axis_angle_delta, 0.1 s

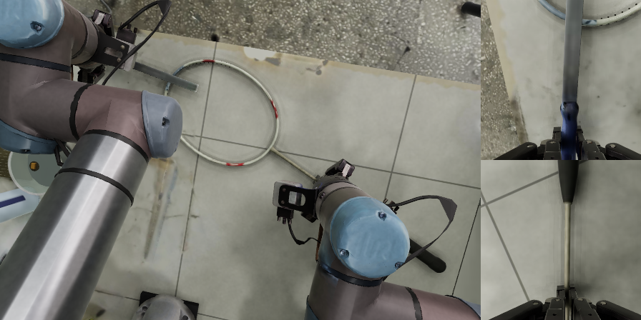R 400 -74 19, 1 1 -100, -91 41 0, 7. L 578 399 32, 3 21 -98, -99 15 0, 19. Camera 500 55 642, -13 6 -99, 18 -98 -9

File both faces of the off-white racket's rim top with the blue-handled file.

right position: 0.0 0.0 0.0; gripper: 0.0
left position: 0.3 2.4 -0.2; rotation: 0.70 0.18 -0.70 0.5; gripper: 0.0
